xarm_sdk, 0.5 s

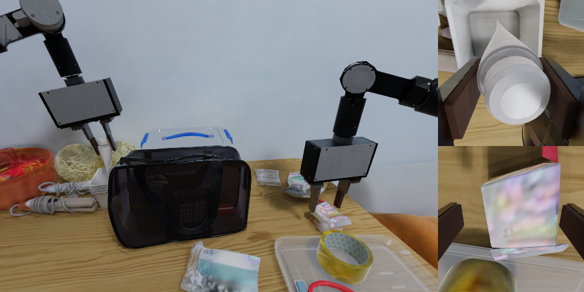R 536 -253 62, 0 0 -100, 22 -97 0, 63. L 616 306 168, 5 -19 -98, 23 -95 19, 33. Base. Camera 119 1 389, 92 1 -39, 2 -100 1
right.set_servo_cartesian([535.8, -253.0, 62.3, -179.8, -0.3, 12.9])
right.set_gripper_position(719)
left.set_servo_cartesian([616.1, 306.0, 168.1, 168.8, 0.1, 13.8])
left.set_gripper_position(375)
base.move(0.0, 0.0, 0.0)

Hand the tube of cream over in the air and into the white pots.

right.set_servo_cartesian([534.3, -255.2, 52.5, -179.8, -0.2, 12.9])
right.set_gripper_position(674)
left.set_servo_cartesian([617.0, 305.5, 143.7, 168.7, 0.1, 13.9])
left.set_gripper_position(0)
